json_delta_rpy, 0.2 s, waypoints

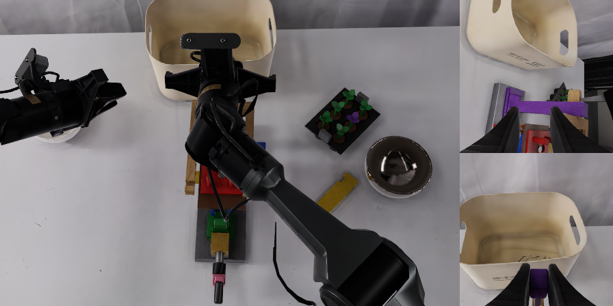R 522 -10 254, 86 -6 -50, -7 -100 1, 14. L 479 168 232, 56 -64 -54, 7 -60 79, 24. Camera -3 -4 968, 45 -1 -89, -3 -100 0

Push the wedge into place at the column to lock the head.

{"right": {"position": {"x": 0.0, "y": -0.2, "z": -4.9}, "rotation": {"roll": 0.2, "pitch": 0.1, "yaw": -0.1}, "grip": 0.00}, "left": {"position": {"x": -0.1, "y": 0.0, "z": -0.1}}}
